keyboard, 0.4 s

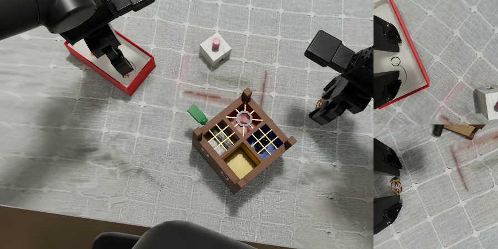R 296 848 277, -15 98 9, 54 1 84, 35. L -147 823 379, 15 99 8, 48 0 -88, 34. Camera 867, 0 97 26, 100 0 0

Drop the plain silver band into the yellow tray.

R> x7 L> d1 s1 x6
